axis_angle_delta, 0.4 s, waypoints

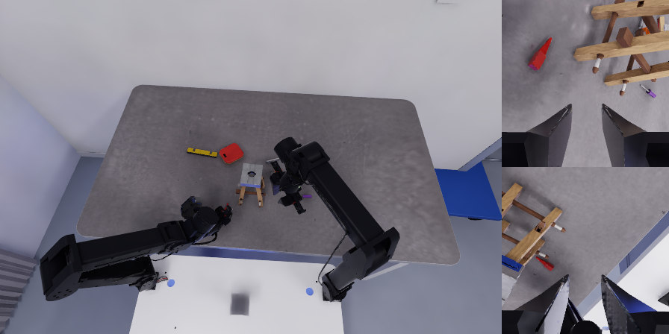R 238 -108 199, -4 26 -97, -88 -47 -9, 27. L 208 54 90, 57 -47 -67, 31 -63 71, 26. Camera -108 -41 973, 50 3 -86, 5 -100 0

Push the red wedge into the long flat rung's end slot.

right position: -0.8 -0.6 0.0; rotation: 0.53 0.57 -0.63 14.7; gripper: 2.6
left position: -0.2 1.4 -2.2; rotation: 0.86 -0.34 -0.38 27.8; gripper: 2.6
